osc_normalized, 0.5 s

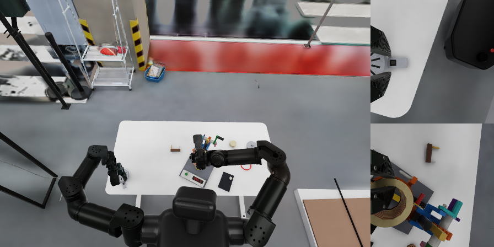R 451 -35 223, 49 5 -87, 12 -99 1, 13. L 331 437 67, -16 -6 -99, -35 94 0, 28. Camera -109 45 1399, 56 -1 -83, 2 -100 2

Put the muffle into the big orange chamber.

[-0.003, -0.004, -0.063, 0.000, 0.000, 0.000, 1.00, 0.000, 0.000, 0.000, 0.000, 0.000, 0.000, 0.40]
